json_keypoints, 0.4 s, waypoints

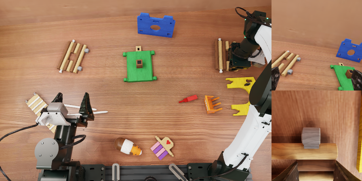R 419 -367 22, -2 0 -100, -99 13 2, 40. L 239 226 201, 100 -9 -3, -8 -98 18, 91. Camera 50 10 786, 33 3 -94, -1 -100 -4
{"right": {"points": [421.6, -367.3, 141.9, 448.3, -370.9, 21.2, 389.1, -363.1, 22.6]}, "left": {"points": [119.6, 237.2, 205.0, 234.5, 171.9, 210.9, 243.7, 280.8, 190.8]}}

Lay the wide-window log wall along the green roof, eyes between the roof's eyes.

{"right": {"points": [437.9, -313.6, 193.9, 449.7, -310.9, 74.0, 431.3, -318.8, 73.7]}, "left": {"points": [119.6, 237.2, 205.1, 234.5, 171.8, 211.0, 243.7, 280.8, 190.9]}}
